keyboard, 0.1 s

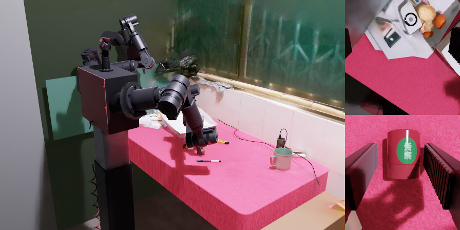R 162 838 1693, 30 95 -6, -20 0 -98, 46. L -235 503 2192, 22 95 20, 95 -17 -25, 86. Camera 861, 0 34 94, 100 0 0

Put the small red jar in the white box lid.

R> f1 s1 x6
